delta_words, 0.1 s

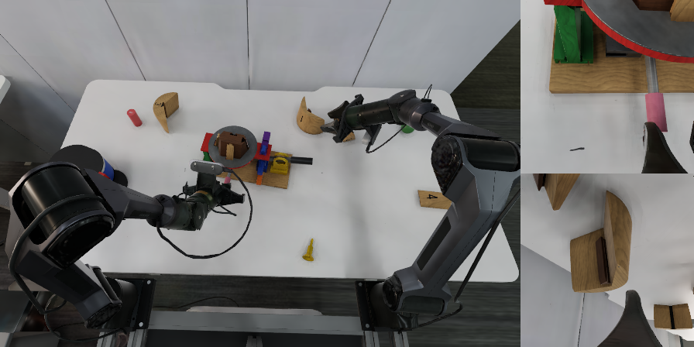R 220 637 489, -56 74 38, -49 7 -87, 47. L -94 691 299, 22 75 63, 97 -12 -20, 27. Camera 765, 2 90 44, 100 -2 0

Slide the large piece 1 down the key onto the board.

R right 9 down 5 away 14 cw 2 tipleft 1 open 1 L close 1
